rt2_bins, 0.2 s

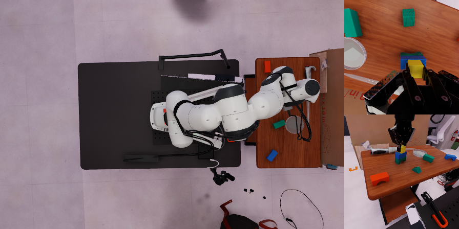R 569 144 75, 0 0 -100, -34 94 0, 29. Camera 9 69 2018, -3 -3 -100, 100 2 -3

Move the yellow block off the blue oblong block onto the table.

0 127 128 136 128 128 127 254
